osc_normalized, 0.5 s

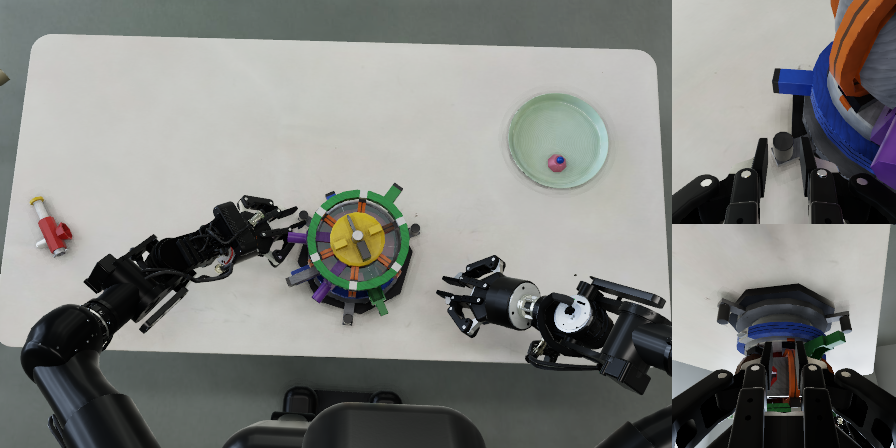R 304 -147 137, 23 59 -77, -92 38 2, 22. L 425 119 62, 45 -68 -59, -83 -55 0, 27. Camera 140 29 1358, 21 1 -98, 5 -100 0

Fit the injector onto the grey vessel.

[0.000, 0.000, 0.000, 0.000, 0.000, 0.000, 0.48, 0.086, 0.387, 0.002, 0.040, 0.081, 0.223, 0.38]
